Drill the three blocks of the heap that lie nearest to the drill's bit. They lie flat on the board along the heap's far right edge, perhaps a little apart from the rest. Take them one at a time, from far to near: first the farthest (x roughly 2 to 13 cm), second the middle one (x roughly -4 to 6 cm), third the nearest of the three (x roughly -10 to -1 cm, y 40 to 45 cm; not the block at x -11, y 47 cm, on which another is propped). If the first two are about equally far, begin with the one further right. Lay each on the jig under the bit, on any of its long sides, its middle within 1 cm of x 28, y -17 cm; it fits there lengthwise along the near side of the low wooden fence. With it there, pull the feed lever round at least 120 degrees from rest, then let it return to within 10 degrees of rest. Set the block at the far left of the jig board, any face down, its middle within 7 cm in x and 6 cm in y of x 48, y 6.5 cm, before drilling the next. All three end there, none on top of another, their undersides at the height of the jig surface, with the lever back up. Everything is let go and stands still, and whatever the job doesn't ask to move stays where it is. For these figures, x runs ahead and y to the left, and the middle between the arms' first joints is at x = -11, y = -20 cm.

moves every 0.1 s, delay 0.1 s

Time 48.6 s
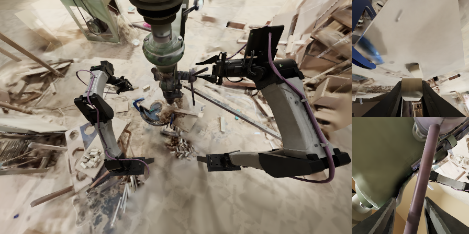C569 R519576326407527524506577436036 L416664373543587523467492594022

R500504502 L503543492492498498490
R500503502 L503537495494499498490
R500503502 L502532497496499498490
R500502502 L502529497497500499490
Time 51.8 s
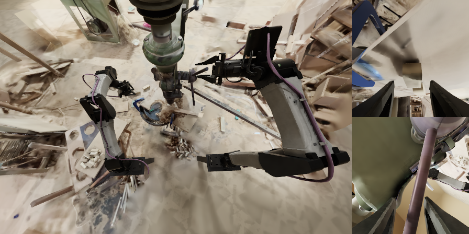C569 R519577326407528524506576435036 L415673372544588517464500593046

L471471474499503502500
L469475461499506505500
L468480445498509508500
L464477440500511512500
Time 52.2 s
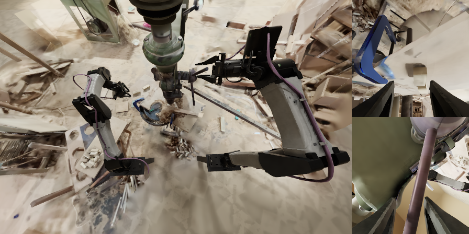C569 R519577326407528524506576435036 L408670363545589511465506594046

L458479439503513515500
L453486437504514517500
L451498434503515518500
L451507435503517520500
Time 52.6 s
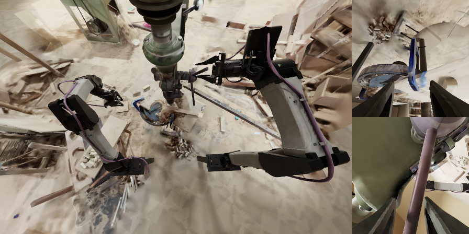C569 R519577326407528524506576435036 L399668340539592502473509596046

L453515438505520523500
L453519442507523526500
L452523445508525529500
L449526448509525531500
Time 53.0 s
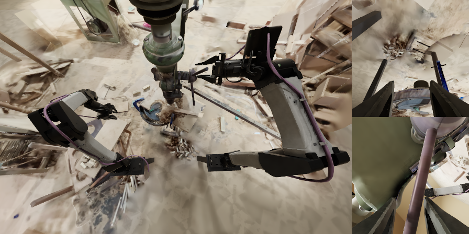C569 R519577326407528524506576435036 L390675317526596496488508599046

L446530449509525532500
L444533450509525532500
L442532453509525532500
L442530457509525532500
